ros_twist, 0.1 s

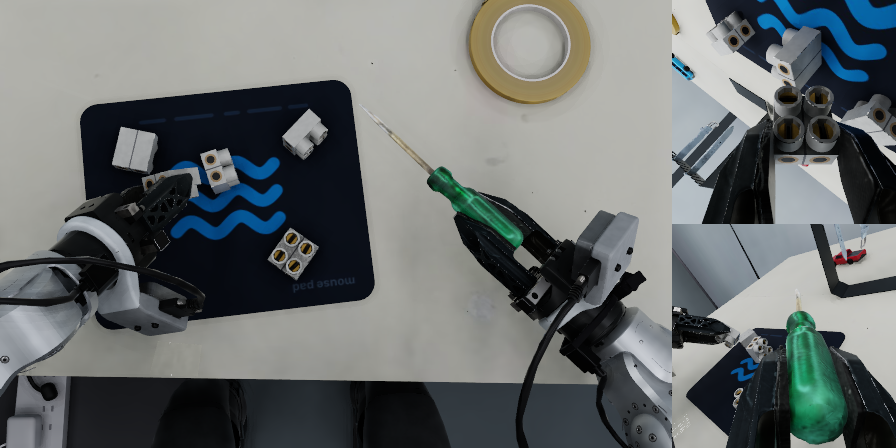R 235 -133 119, 70 71 -5, 63 -65 -42, 23. L 267 119 73, 64 -42 -64, -8 79 -60, 32. Camera 143 4 728, 14 -4 -99, -1 -100 4

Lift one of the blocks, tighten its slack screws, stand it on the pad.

right_twist: {linear: {x: 0.000, y: 0.000, z: 0.000}, angular: {x: 0.00, y: 0.00, z: 0.00}}
right_gripper: {position: 0.000}
left_twist: {linear: {x: 0.071, y: -0.002, z: 0.011}, angular: {x: -0.61, y: -0.15, z: 0.34}}
left_gripper: {position: 0.000}
